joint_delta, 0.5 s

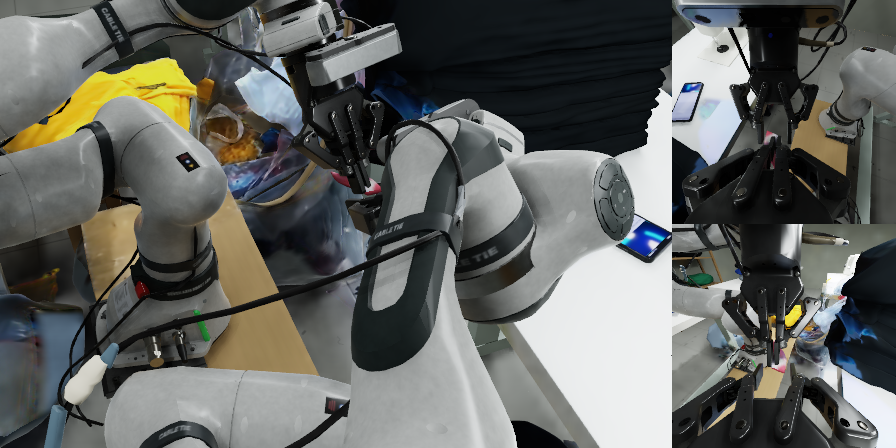R joints 65 -71 -50 -162 10 120 -79, 227 9 896, -29 80 -53, 94 34 0, 48. L joints 19 -82 -21 -158 -53 84 76, 219 22 915, 17 -49 -85, -94 -34 0, 7. Camera -49 -618 1465, 26 70 -67, 94 -35 0

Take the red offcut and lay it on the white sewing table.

R502500500499501504499460 L500500500500500500500493
